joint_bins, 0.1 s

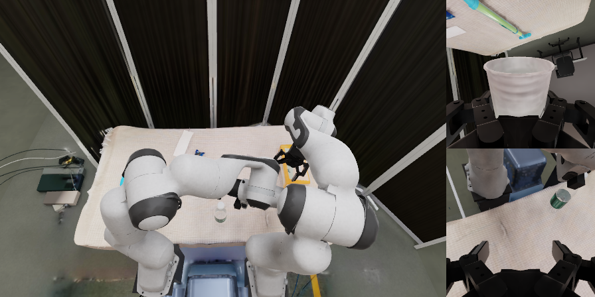R joints 1 -11 -18 -132 10 87 137, 328 -293 280, -47 36 -81, 39 91 18, 85. L joints -22 8 -48 -129 43 67 -8, 271 37 285, 30 91 -28, -91 36 21, 57. Camera -174 -37 1191, 57 2 -82, 6 -100 2

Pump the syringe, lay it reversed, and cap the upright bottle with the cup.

127 127 128 130 126 128 127 254 120 143 132 137 127 111 111 173
